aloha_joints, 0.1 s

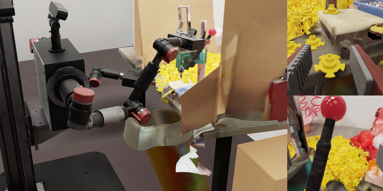R joints 165 -115 -77 -79 -2 75 -18, 688 -85 312, 90 39 -17, 40 -92 0, 70. L joints -86 -101 146 -127 42 59 -21, 538 112 47, 91 -37 -20, -37 -93 0, 35. Torso joints 272. Base. Camera -221 -1598 876, 34 83 -44, 92 -38 0
[-1.496, -1.762, 2.541, -2.217, 0.732, 1.024, -0.369, 0.50, 2.889, -2.015, -1.346, -1.372, -0.027, 1.302, -0.317, 1.00, 0.272, 0.000, 0.000, 0.000]

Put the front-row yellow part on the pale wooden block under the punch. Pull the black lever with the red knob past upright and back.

[-1.474, -1.752, 2.530, -2.199, 0.740, 0.982, -0.384, 0.49, 2.889, -2.022, -1.344, -1.349, -0.043, 1.283, -0.316, 1.00, 0.282, 0.000, 0.000, 0.000]
